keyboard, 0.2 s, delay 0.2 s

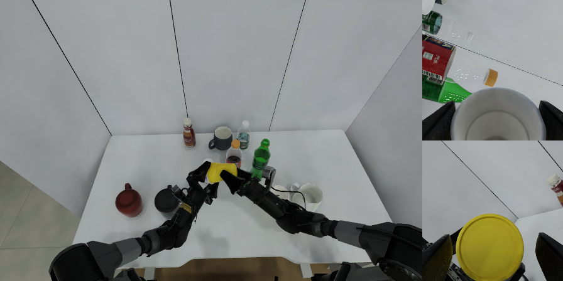R 47 599 352, -76 -10 64, 41 69 60, 75. L -11 619 364, 50 -8 87, -37 -92 13, 73. Camera 844, -2 78 63, 100 2 0

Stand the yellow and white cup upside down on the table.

R> x1 L> x2
